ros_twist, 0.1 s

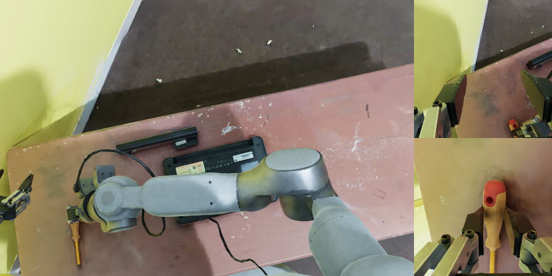R 279 297 18, 0 50 -87, 0 -87 -50, 23. L 356 340 270, 66 -24 -71, -34 -94 0, 56. Camera 130 -7 1238, 23 -4 -97, -18 -98 0

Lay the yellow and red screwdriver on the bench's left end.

right_twist: {linear: {x: 0.001, y: 0.012, z: 0.011}, angular: {x: 0.06, y: 0.01, z: -0.01}}
right_gripper: {position: 0.038}
left_twist: {linear: {x: 0.000, y: 0.000, z: 0.000}, angular: {x: 0.00, y: 0.00, z: 0.00}}
left_gripper: {position: 0.056}
